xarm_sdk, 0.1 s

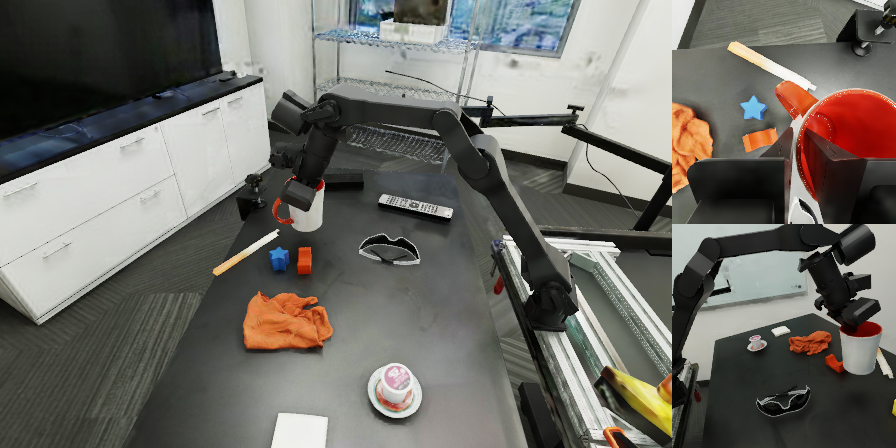R 507 -166 150, 39 -10 -92, -11 -99 6, 6. Camera 366 475 581, 7 -79 -61, -100 -9 0
arm.set_servo_cartesian([507.1, -166.1, 150.0, 176.4, -23.1, -5.2])
arm.set_gripper_position(59)

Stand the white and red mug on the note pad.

arm.set_servo_cartesian([509.2, -159.7, 150.1, 176.4, -23.2, -4.6])
arm.set_gripper_position(0)
